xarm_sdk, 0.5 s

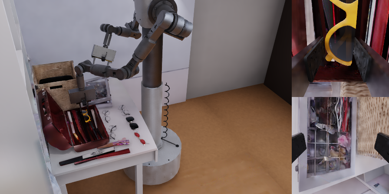R 352 -202 206, 40 35 -85, 91 -5 41, 94. L 506 117 89, 0 1 -100, 100 9 0, 37. Base. Camera 551 1779 1303, -23 -79 -56, -96 27 0
right.set_servo_cartesian([351.8, -201.5, 206.3, 154.4, -20.0, 96.2])
right.set_gripper_position(850)
left.set_servo_cartesian([506.0, 117.4, 89.2, 179.9, -0.4, 95.1])
left.set_gripper_position(333)
base.move(0.0, 0.0, 0.0)

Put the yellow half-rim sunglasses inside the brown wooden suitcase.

right.set_servo_cartesian([351.8, -201.5, 206.4, 154.4, -20.0, 96.2])
left.set_servo_cartesian([506.2, 116.6, 78.2, 180.0, -0.4, 95.2])
left.set_gripper_position(214)
